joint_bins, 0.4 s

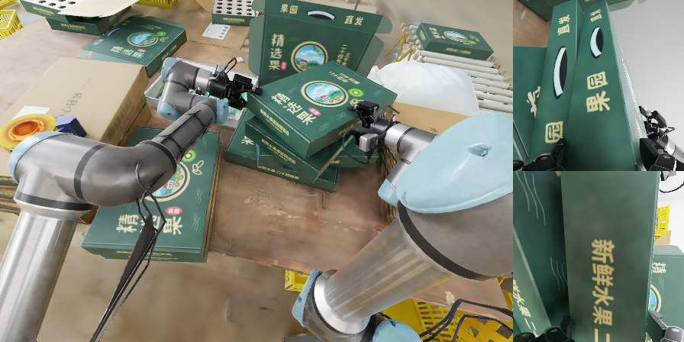R joints 45 -80 129 -187 -40 49, 607 -442 253, 88 20 -43, 40 19 90, 78. L joints 66 -28 47 -136 -165 -195, 746 -155 238, -28 -93 -23, -28 -15 95, 78. Camera 77 3 767, 56 -16 -81, -16 -98 8

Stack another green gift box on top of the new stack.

128 128 130 124 130 130 112 129 124 131 134 130 133 109
